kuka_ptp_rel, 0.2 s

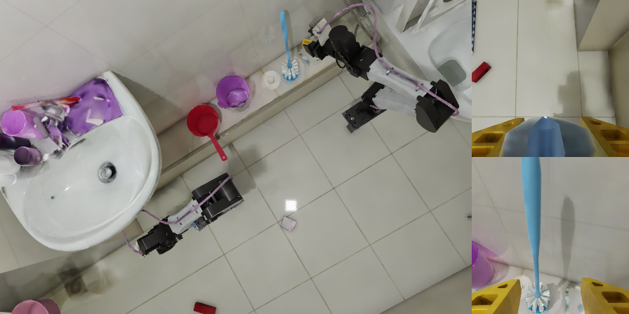R joints 14 52 28 -6 0 0, 304 -274 423, 84 21 -49, 25 -97 0, 44. L joints 89 58 21 -18 -1 1, 3 602 307, 0 58 -81, 100 -2 -2, 38. Camera -105 62 1665, 16 8 -98, -53 -83 -16

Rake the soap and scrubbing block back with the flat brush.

R: GRIP(44.7)
L: PTP_REL {A1 4.99, A2 5.64, A3 2.01, A4 4.02, A5 0.74, A6 0.27}
L: GRIP(0.0)
